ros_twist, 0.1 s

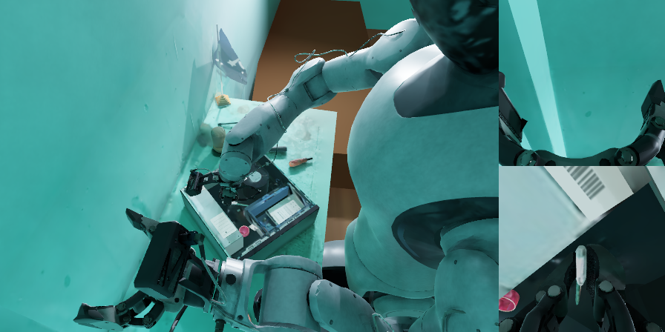R 391 -146 25, 17 1 -99, 3 -100 0, 9. L 466 227 479, 98 -5 17, -6 -100 0, 121. Camera 266 355 857, 7 -61 -79, -99 -11 0

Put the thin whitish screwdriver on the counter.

right_twist: {linear: {x: 0.004, y: 0.002, z: 0.017}, angular: {x: 0.01, y: -0.04, z: 0.02}}
right_gripper: {position: 0.000}
left_twist: {linear: {x: 0.000, y: 0.000, z: 0.000}, angular: {x: 0.00, y: 0.00, z: 0.00}}
left_gripper: {position: 0.121}
